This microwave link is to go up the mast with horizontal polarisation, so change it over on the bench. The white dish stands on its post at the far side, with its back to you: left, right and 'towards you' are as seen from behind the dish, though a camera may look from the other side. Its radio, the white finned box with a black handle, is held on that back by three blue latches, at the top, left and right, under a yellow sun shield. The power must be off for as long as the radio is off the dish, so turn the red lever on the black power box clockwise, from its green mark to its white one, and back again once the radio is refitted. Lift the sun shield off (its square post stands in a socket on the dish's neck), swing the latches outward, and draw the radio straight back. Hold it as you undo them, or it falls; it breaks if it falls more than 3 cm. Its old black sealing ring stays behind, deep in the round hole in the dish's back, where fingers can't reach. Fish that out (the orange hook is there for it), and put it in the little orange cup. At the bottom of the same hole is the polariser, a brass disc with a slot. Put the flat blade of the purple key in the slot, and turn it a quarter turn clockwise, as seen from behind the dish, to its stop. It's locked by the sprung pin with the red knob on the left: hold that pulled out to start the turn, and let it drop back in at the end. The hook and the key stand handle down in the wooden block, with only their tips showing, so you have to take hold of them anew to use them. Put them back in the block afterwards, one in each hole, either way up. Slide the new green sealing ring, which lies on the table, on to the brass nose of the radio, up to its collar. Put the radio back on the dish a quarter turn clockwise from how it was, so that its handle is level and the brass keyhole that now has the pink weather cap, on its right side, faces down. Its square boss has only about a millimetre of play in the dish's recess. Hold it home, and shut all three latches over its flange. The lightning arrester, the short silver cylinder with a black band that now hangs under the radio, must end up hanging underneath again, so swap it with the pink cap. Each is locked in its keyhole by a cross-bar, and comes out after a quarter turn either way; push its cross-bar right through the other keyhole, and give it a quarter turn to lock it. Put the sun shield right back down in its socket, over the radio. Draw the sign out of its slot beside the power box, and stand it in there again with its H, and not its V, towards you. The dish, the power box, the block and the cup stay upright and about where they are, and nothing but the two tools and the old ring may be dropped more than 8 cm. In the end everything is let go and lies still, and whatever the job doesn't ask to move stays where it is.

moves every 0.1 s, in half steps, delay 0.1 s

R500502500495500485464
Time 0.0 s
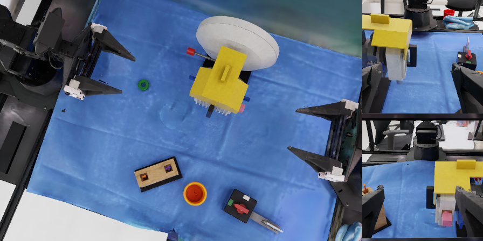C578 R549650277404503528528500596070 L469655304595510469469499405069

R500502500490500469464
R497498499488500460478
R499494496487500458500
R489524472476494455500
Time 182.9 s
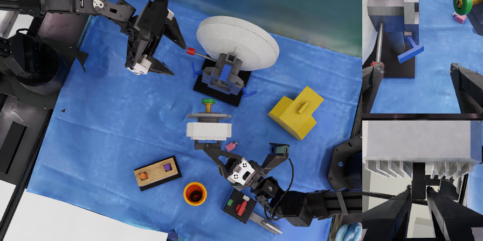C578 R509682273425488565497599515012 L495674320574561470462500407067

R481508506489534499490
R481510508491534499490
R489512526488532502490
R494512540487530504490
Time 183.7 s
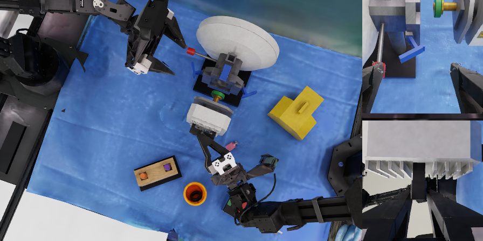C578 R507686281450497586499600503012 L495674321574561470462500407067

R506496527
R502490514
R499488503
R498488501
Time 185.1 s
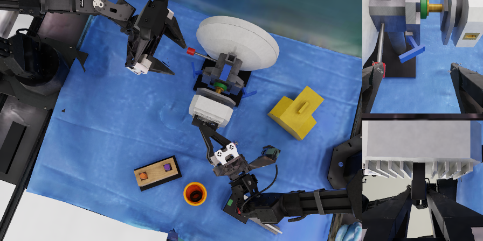C578 R508686286450497586498600503012 L495674321574561470462500407067

R499500503 L500500500499500498478
R502500508 L500500500500500500487
R504500511
R504500513
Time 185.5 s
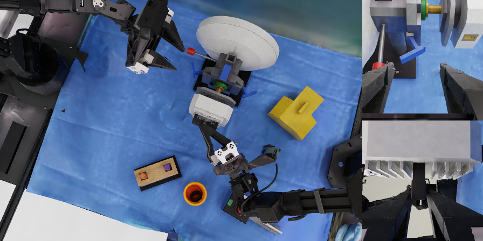C578 R508686287450497586498600503012 L495674321574560470462501407045

R506500513
R507500515
R507500515
R508500519
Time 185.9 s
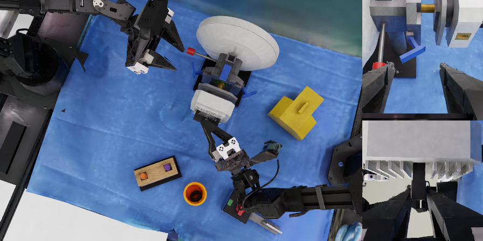C578 R510686289450497586498600503012 L495674321574561470462500407045

R508500520
R504500511
R504502511
R503502510
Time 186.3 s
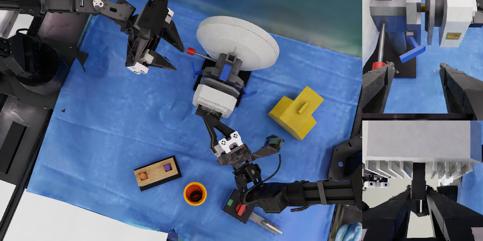C578 R511685292450497586498600503012 L495674321574561470462500407045

R506502513
R507502517
R507500515
R504502513
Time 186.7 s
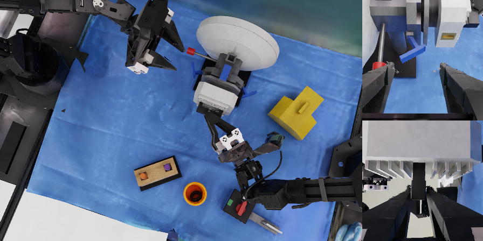C578 R511685294450497586498600503012 L495674321574561470462500407045

R504502507
R504502505
R504500507
R502502506
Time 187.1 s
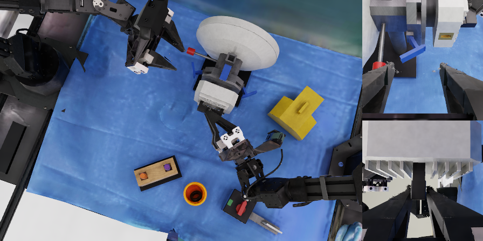C578 R512685294449497586498600503012 L495674321574561470462500407045

R502502506
R501500504
R502500506
R502502506
R502500506
R502500506
R502500506
R501500504
R502502506
R502500506 L514506498503502516500
R501500504 L529512497508504533500
R501502504 L539510496519506540500
R501500504 L539510496528504542500
R501502504 L529522497522504524500
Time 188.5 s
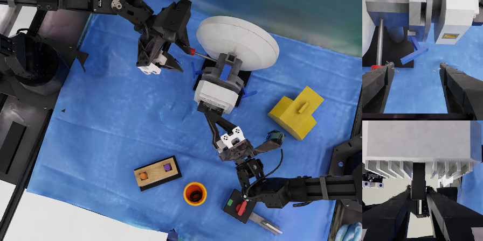C578 R512685294449497586498600503012 L500677320557578474464496407045

R501500504 L518536497516504510500
L510542499506502500500
L508544498
L497534482
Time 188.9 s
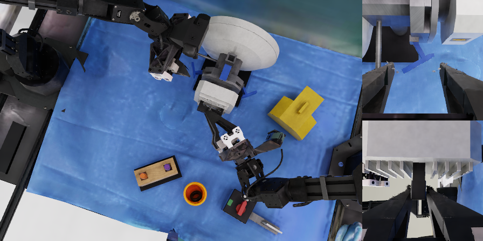C578 R512685294449497586498600503012 L503683320553582478463499407045

R501500504 L489516470
L488506460
R501502504 L489498457
L492496454
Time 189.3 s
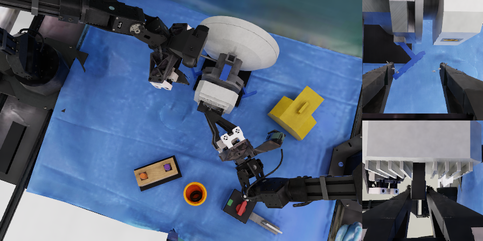C578 R512685294449497586498600503012 L502687315552582478463499407045

L492496454
L489496457
L483496459
L484496469
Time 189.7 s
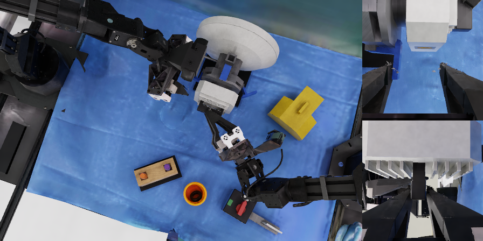C578 R512685294449497586498600503012 L501687309553582479464500407045

L485496471
L485494471500506500500
L485496473500506500500
L488486502500508500500
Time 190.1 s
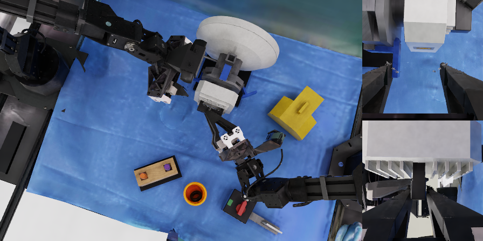C578 R512685294449497586498600503012 L501687309554582481466501406045

L493474531500508500500
R501502504 L507440536499500498500
L527410533499490496500
L556390525500480494500
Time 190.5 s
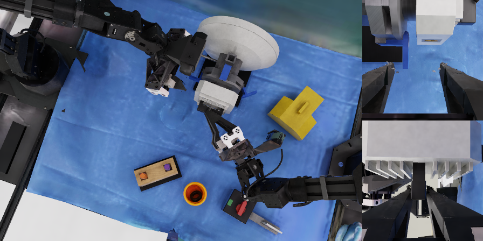C578 R512685294449497586498600503012 L502681313552583479465499406045

R501502504 L575386519502474493500
L578422509505480494500
L574454494505488496500
L563478480
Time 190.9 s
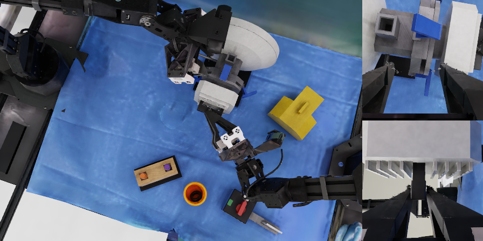C578 R512685294449497586498600503012 L514668315555583487479499402045

L555484475
L531486472
L508486470
L494488468
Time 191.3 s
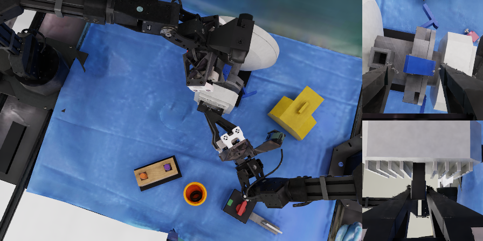C578 R512685294449497586498600503012 L520669311554583488479499402045

L492488467500502494500
L488496468
L484500469
L482498464
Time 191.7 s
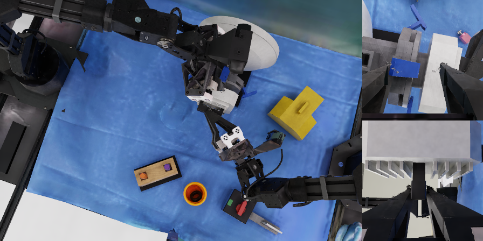C578 R512685294449497586498600503012 L519670306555583488480499402045

L482494462
L480492462
L481490460
L482488464
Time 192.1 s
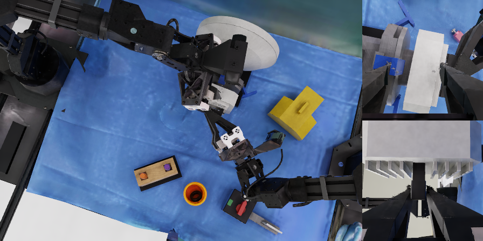C578 R512685294449497586498600503012 L518670303555583490482500402045

L482486464499506496500
L482488464499508498500
L482488464499508498500
R503500503 L498476492499508498500
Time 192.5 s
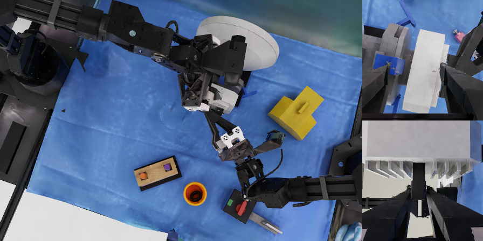C578 R512685294449497586498600503012 L518670303556583491482501402045

L510464518497508499500
L513438523497506497500
L513420521498502494500
L509436516500500494500
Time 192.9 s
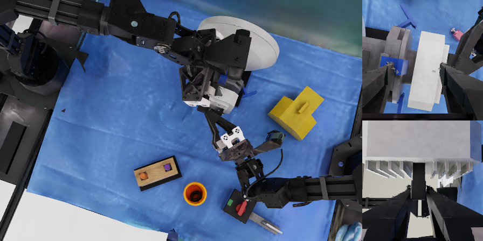C578 R512685294449497586498600503012 L519665305554583488479499402045

L505462509
L504474507502502493500
L504478507502502493500
L502480508
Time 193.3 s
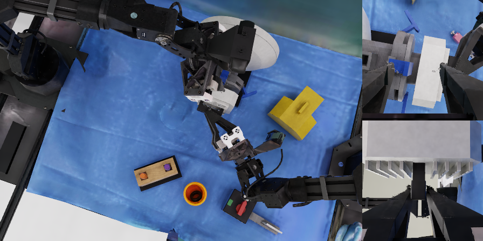C578 R512685294449497586498600503012 L519662305554583488479499402045

L504478507
L502480508
L502484506
L499492503
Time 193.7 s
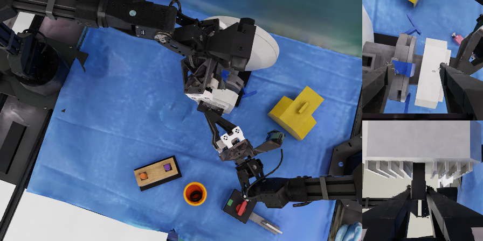C578 R512685294449497586498600503012 L519660306556582488478500402045

hold
hold
hold
hold
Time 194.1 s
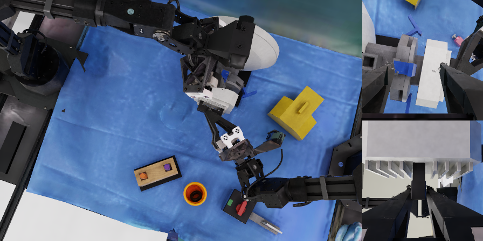C578 R512685294449497586498600503012 L519659306556582488478500402045

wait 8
L477512513
L453528525
L447532531
L479534513
L513532494
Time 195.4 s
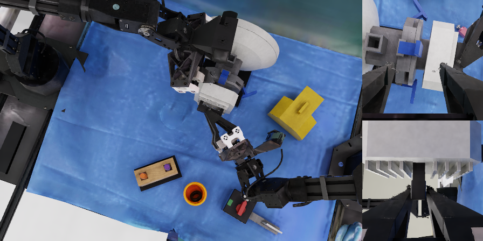C578 R512685294449497586498600503012 L513662310557581488478501402045

L535526479
L544522472
L527520466
L510522464
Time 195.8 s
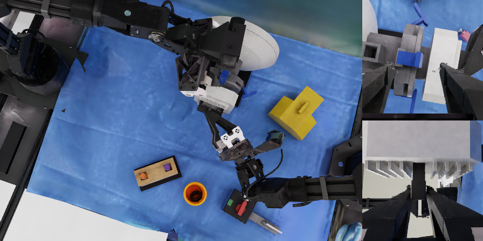C578 R512685294449497586498600503012 L518666308557582488479501402045

L496520461
L489520459
L485522459
L483516459
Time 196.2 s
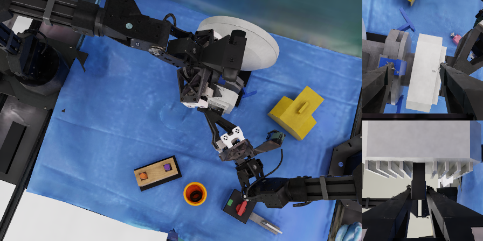C578 R512685294449497586498600503012 L518667303558581489479501402045

L484512461
L484512463497504505500
L484512461497504505500
L484512461497504505500
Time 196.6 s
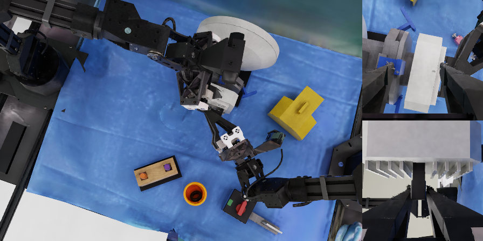C578 R512685294449497586498600503012 L518667303558581491482502402045

L495504483497506505500
L502500499498506507500
L510492512495504506500
L514490517
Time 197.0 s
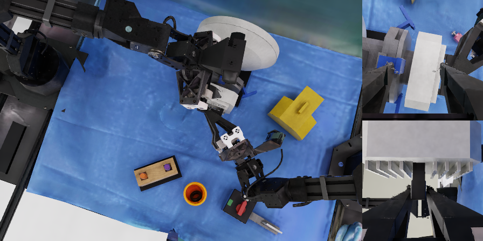C578 R512685294449497586498600503012 L517667303556582489479501402045

L515468521
L516444524
L514456525
L511478522
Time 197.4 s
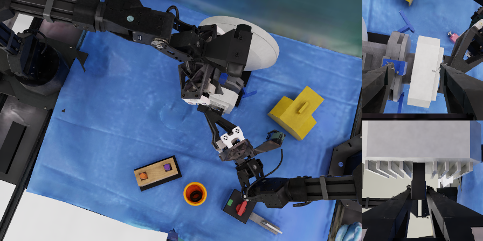C578 R512685294449497586498600503012 L518661304555582487478500403045

L509494516
L509498514
L509498514
L509496516
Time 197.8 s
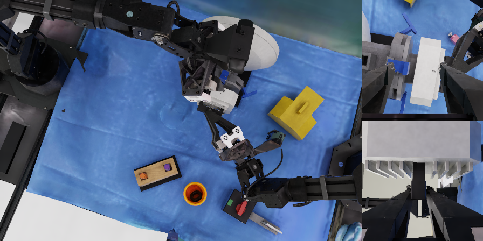C578 R512685294449497586498600503012 L519659304555582487478500402045

L508498512
L505502509
hold
hold
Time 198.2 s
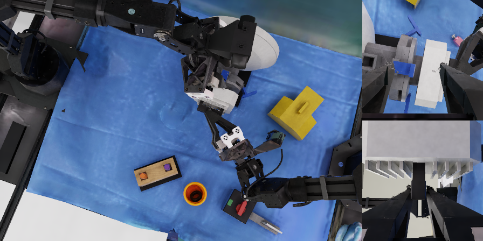C578 R512685294449497586498600503012 L520659306556582488479500402045

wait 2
R500502500502500499533 L466482513
R501500502502500499533 L434466523
R499500496502498499525 L407454531
R495512485499496496506 L399454532
